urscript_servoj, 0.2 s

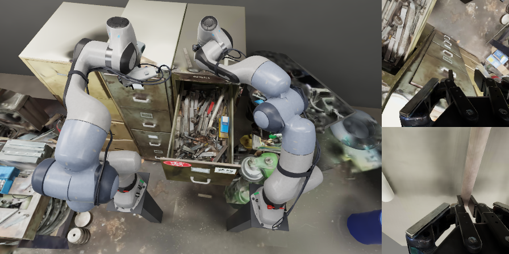R joints 27 29 12 -71 -26 125 41, 694 38 1491, 52 5 -85, -10 99 0, 16. L joints 10 -44 -16 -128 -5 93 -34, 342 329 1563, 13 8 -99, -53 85 0, 42. Camera -289 12 2278, 51 5 -86, 10 -99 0
servoj([0.4721, 0.5031, 0.2062, -1.2357, -0.4622, 2.1845, 0.7105]) # right
rq_move(208) # right
servoj([0.1682, -0.7602, -0.2711, -2.2390, -0.0958, 1.6314, -0.5934]) # left
rq_move(133) # left

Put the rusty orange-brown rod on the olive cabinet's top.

servoj([0.4682, 0.5167, 0.1987, -1.2207, -0.4759, 2.2083, 0.7095]) # right
rq_move(255) # right
rq_move(134) # left
